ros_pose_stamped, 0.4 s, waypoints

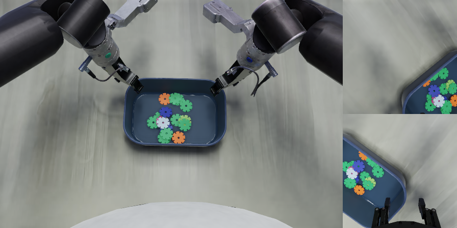R 459 -129 93, -3 21 -98, 53 -82 -19, 53. L 466 103 92, -4 -20 -98, -57 -80 18, 53. Camera 145 -1 860, 30 0 -95, 0 -100 0
right_pose: {position: {x: 0.4585, y: -0.1292, z: 0.0925}, orientation: {x: -0.955, y: -0.276, z: -0.016, w: 0.106}}
right_gripper: {position: 0.0529}
left_pose: {position: {x: 0.4657, y: 0.1028, z: 0.0922}, orientation: {x: 0.949, y: -0.297, z: 0.012, w: 0.100}}
left_gripper: {position: 0.0529}

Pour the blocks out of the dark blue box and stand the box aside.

right_pose: {position: {x: 0.4578, y: -0.1225, z: 0.0686}, orientation: {x: -0.955, y: -0.276, z: -0.015, w: 0.108}}
right_gripper: {position: 0.0521}
left_pose: {position: {x: 0.4642, y: 0.0973, z: 0.0687}, orientation: {x: 0.949, y: -0.297, z: 0.011, w: 0.103}}
left_gripper: {position: 0.0524}
